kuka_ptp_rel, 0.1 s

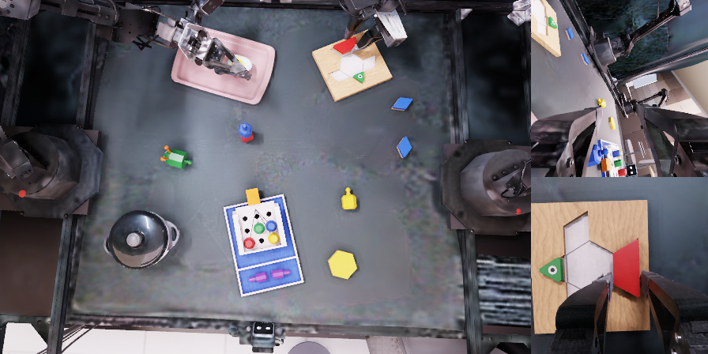R joints -62 22 13 37 58 -108, 319 -177 33, -21 45 -87, 90 43 0, 25. L joints 54 30 29 -100 83 78, 191 58 124, -42 -91 1, -30 15 94, 37. Camera -104 4 708, 15 1 -99, 4 -100 0

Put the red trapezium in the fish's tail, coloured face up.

R: PTP_REL {A1 0.01, A2 0.13, A3 -0.10, A4 0.01, A5 -0.05, A6 -0.02}
R: GRIP(14.6)
L: GRIP(37.9)
